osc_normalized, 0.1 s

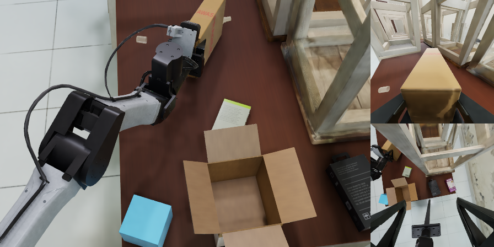R 278 -360 496, 48 0 -88, -1 -100 0, 98. L 659 -7 137, 92 -35 -16, -35 -94 2, 45. Camera 0 -4 850, 51 2 -86, 1 -100 -1

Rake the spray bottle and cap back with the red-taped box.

[0.000, 0.000, 0.000, 0.000, 0.000, 0.000, -1.00, 0.004, 0.001, 0.004, -0.003, 0.003, 0.002, 1.00]
